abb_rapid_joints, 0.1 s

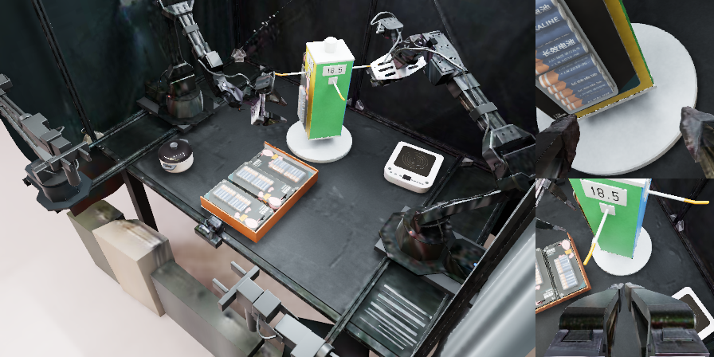R joints -27 -32 14 2 71 -1, 131 -191 355, 23 55 -80, 92 -39 -1, 0. L joints -14 -3 41 85 49 -99, 67 67 173, 63 -63 -45, -77 -57 -29, 55. Camera -758 -557 963, 53 44 -73, 64 -77 0
T_ROB_R: MoveAbsJ [-26.9,-31.6,14.3,1.5,70.6,-0.7], vmax, fine, tool0;
T_ROB_R: g_MoveTo 0.0;
T_ROB_L: MoveAbsJ [-13.7,-2.9,41.5,84.7,49.4,-98.7], vmax, fine, tool0;
T_ROB_L: g_MoveTo 54.6;

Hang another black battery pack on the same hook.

T_ROB_L: MoveAbsJ [-13.4,-2.6,36.2,69.6,44.4,-80.0], vmax, fine, tool0;
T_ROB_L: g_MoveTo 55.2;
